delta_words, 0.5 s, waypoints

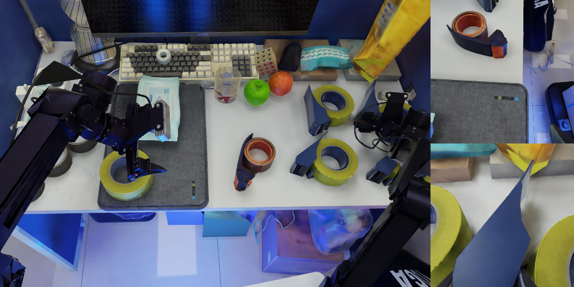R 503 796 589, -5 50 86, 100 7 2, 41. L -76 639 360, 72 69 7, 10 0 -100, 87. Camera 858, 5 86 51, 100 -6 0

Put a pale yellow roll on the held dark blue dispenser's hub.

R right 17 down 12 near 1 tipnear 2 cw 3 tipright 2 close 41 L right 0 tipaway 0 open 1
